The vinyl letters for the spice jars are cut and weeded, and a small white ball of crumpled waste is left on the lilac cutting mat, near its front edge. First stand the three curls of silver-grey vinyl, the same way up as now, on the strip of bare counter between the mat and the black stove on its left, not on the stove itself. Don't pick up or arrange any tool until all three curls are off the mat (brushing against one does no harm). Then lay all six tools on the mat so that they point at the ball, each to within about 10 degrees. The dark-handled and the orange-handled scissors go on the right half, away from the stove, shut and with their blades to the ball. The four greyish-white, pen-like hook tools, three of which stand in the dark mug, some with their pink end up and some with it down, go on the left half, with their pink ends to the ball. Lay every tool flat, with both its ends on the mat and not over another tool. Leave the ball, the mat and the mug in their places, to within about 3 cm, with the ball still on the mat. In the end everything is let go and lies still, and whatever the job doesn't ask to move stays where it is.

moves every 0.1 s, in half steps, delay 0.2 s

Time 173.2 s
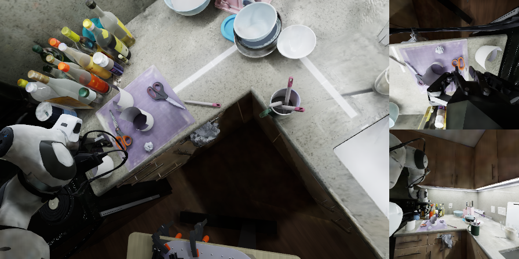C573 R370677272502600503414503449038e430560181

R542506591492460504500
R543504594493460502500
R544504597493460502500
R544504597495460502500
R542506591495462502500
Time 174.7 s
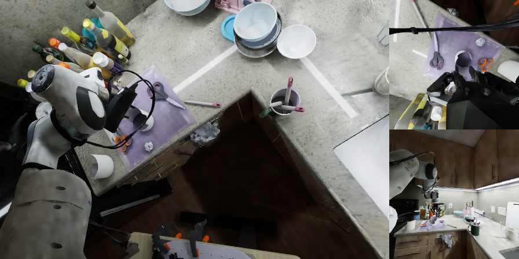C573 R390677303501600502448502415038e435571198

R508504531495488502500
R505504527496490501500
R501504522497492501500
R498504518497494503500
R496504516497496503500
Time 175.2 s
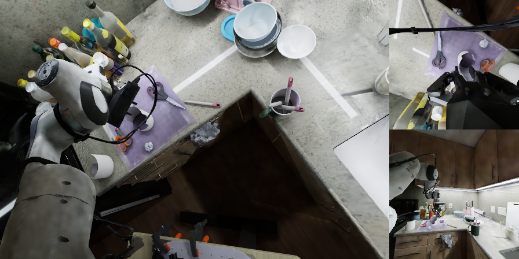C573 R392678305501600501452502412038e435572200

R496504516
R496504516
R497504514
R497502509
R496500505
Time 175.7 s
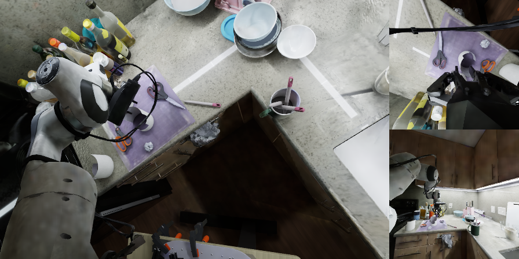C573 R392678307501600501453501412038e436573201

R494498500
R494498498
R495498496
R498498495
R499498496
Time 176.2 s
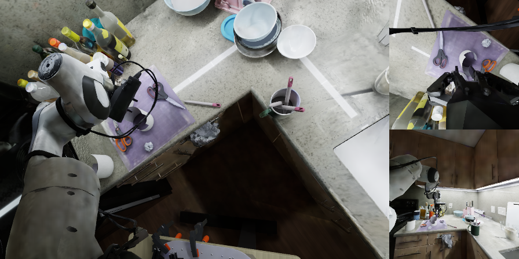C573 R392678308500600500454500411038e436575203

R501500496
R501500496
R501500496
R501500496
R499500496
R501518496500498500500
R501536498
R503550499500496500500
R501556503
R501552509504494499500
R502538511504494499500
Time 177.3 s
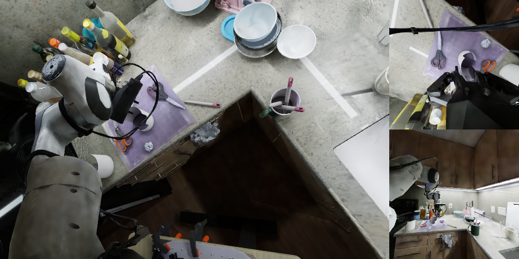C573 R392683306500600498454498411038e436576203

R504530512505494498500
R506524513505494498500
R506524513507496498500
R508526513507496498500
R508528513507496498500
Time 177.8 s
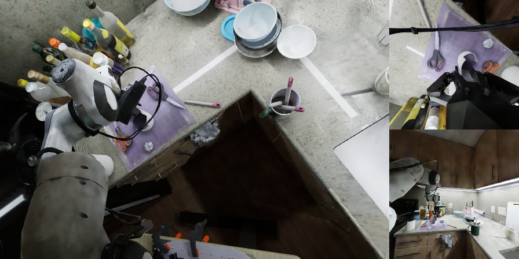C573 R391688306499600497455497411038e436578205

R509528512506494496500
R509522512506494496500
R507516511506496496500
R508512513508496496500
R508508513508496496500
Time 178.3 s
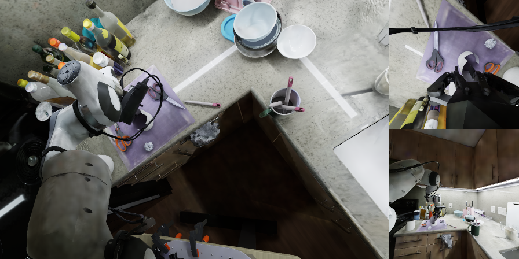C573 R391691306498600496456496410038e436579206

R508508513508496496500
R509508512508496496500
R507508509506498496500
R505506504
R499504502
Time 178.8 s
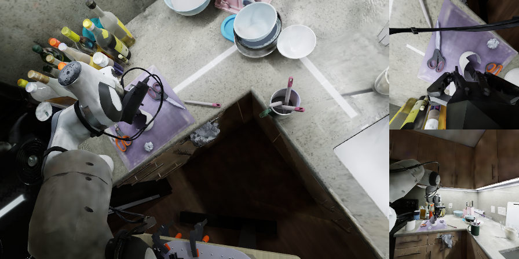C573 R392691308499600499457499410038e436579206

hold
hold
hold
hold
hold
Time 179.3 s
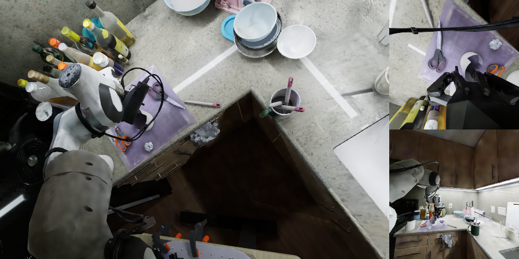C573 R392692308500600500458500409038e435579206

hold
hold
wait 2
R500498500500500500462
R500498500500500500462
R500498500500500500466
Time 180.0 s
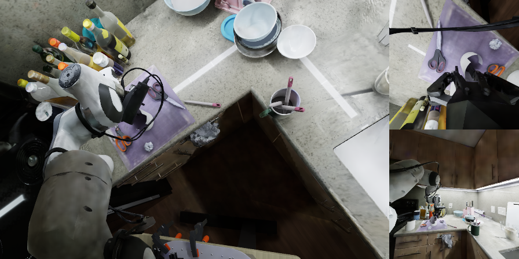C573 R392692308500600500457500410035e435579206

R500498500500500500475
R500498500500500500484
R500498500500500500493
hold
hold
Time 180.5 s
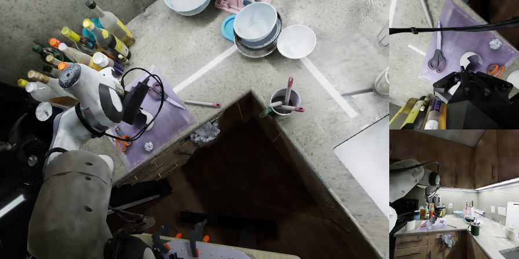C573 R392692308500600500457500410003e435579206

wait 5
R483462494
R464426487
R439430476498504499497
R419448465
R407476456496506501497
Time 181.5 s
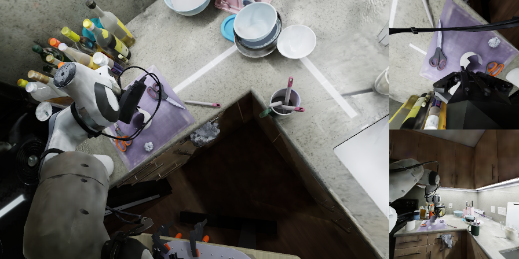C573 R388686308500600501457501410003e434578205

R428496464496504501497
R432506465496506501497
R431506467496506501497
R423506466496506501497
R436506471496504501497
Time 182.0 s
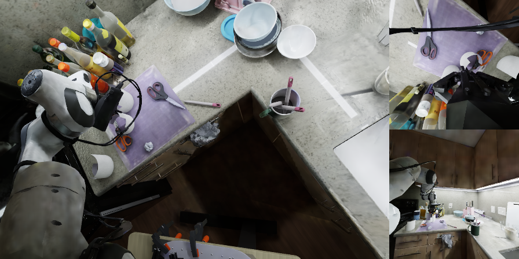C573 R373682302500600502454502411003e429576202

R429506472496506501497
R427506474496506501497
R416508472494506500497
R432510478494504498497
R428512476494506498497
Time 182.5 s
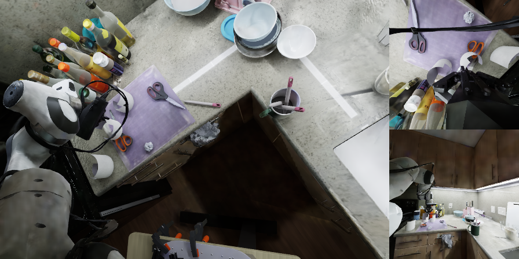C573 R359681296500600502451502413003e424577201

R427512474496506499497
R418512468496508499497
R435512474496506499497
R440510461496508499497
R445510451496510499497
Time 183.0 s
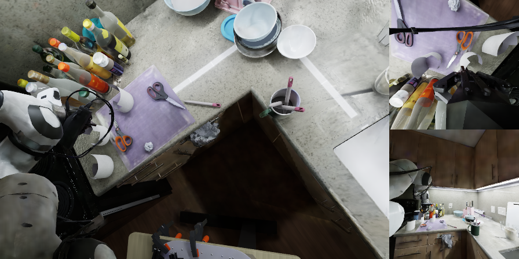C573 R345681290500600502448502415003e419578201

R446510438496512499497
R458510447496510499497
R465520443496510499497
R477526447496510499497
R482530449496508499497
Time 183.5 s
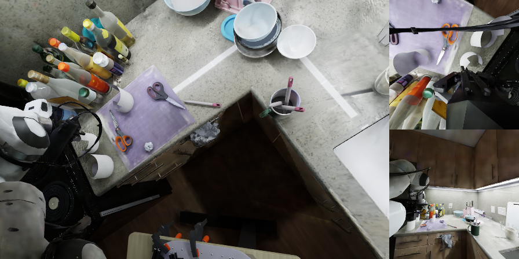C573 R334682282500600501443501418003e414579199

R485528454498506499497
R491522467
R497524478
R503524486
R505528491
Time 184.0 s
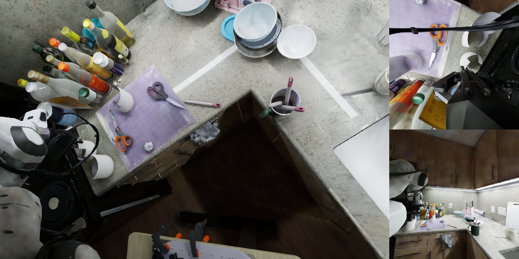C573 R331686275500600500440500420003e413579198

R505530491
R505532493
R504534495
R505534498
R504530499
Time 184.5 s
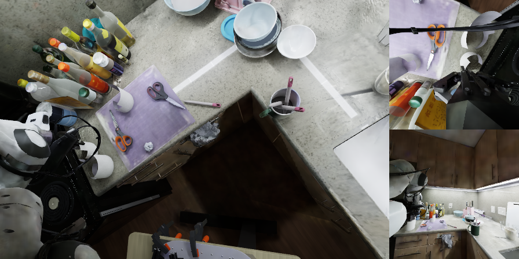C573 R331689274501600500439500420003e412579198

R504524499
R503518499
R503514499
R503514499
R503514499
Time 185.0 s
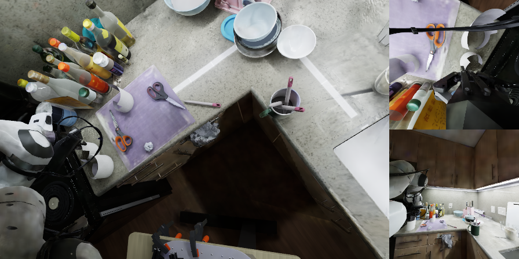C573 R331691274500600500439500420003e412580198

R503512499
R503510499
R500506500
hold
hold
hold
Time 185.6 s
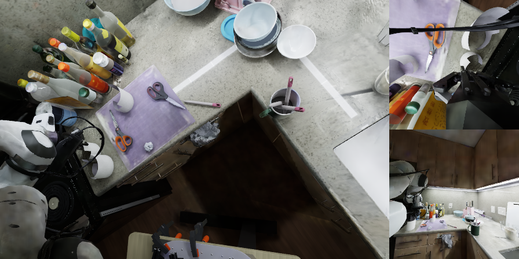C573 R331693274500600500439500420003e412580199

hold
R500498500500500500535
R500496500500500500535
R500496500500500500532
R500496500500500500523
R503452503500502500515
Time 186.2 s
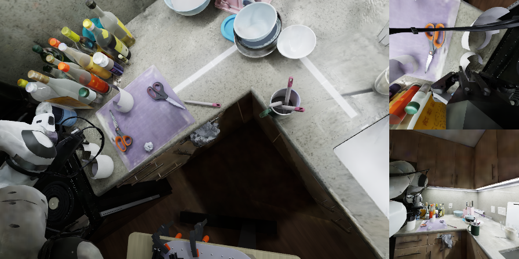C573 R331693274500600500439500420024e412580198

R504408506500502500506
R522402527500506500500
R542412543496510499500
R554438551494512500500
R561470560493514502500
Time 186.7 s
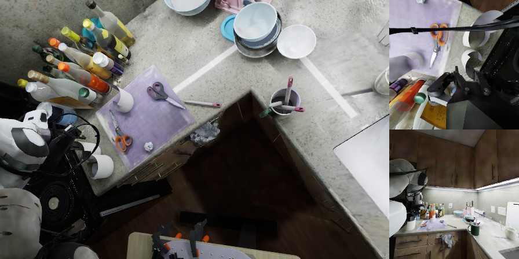C573 R333682278501600503438503422038e414578197

R562488565491512501500
R559498568490512503500
R534500546490506503500
R531504549490506505500
R532504554490506505500
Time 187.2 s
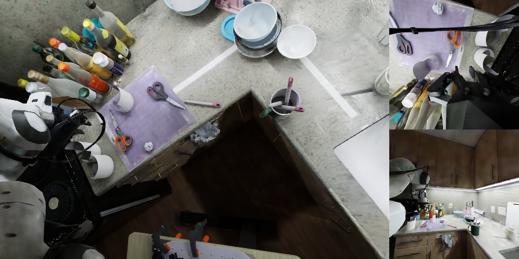C573 R345678291502600504430504428038e417578199

R541504564490508505500
R530502551492506506500
R534504555492506506500
R535504557492508506500
R540502565490508505500
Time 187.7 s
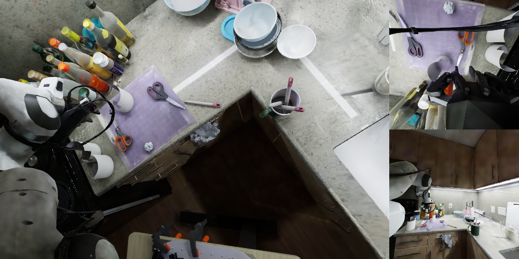C573 R353678302502600504426504433038e418582203

R528502553490506505500
R530504558491506507500
R533504561491506507500
R538504567491508507500
R529504555491506507500
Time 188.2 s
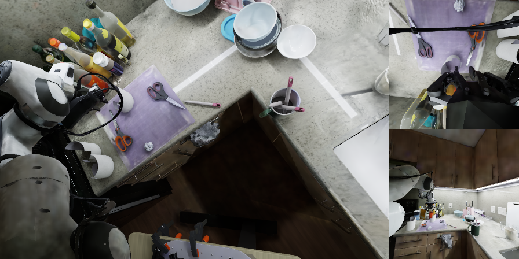C573 R362678312503600503421505438038e419587208

R524506551491504507500
R519506543494502506500
R516504540494502506500
R513504534494502506500
R511504527493500508500
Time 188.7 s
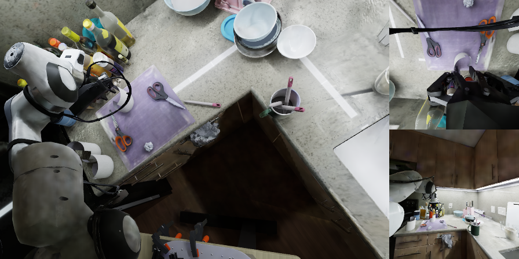C573 R368678322503600503418504443038e420594213

R508504524493500508500
R508504520493500508500
R508502518493500508500
R507502517493498508500
R507502517493498508500
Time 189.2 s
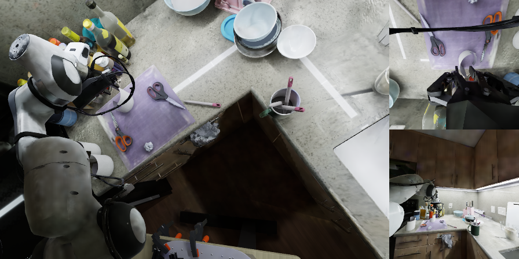C573 R371678326503600503416504445038e420600215

R504504512494498506500
R502504507494496506500
R499504504494496506500
R498504499494496506500
R496502499494496506500
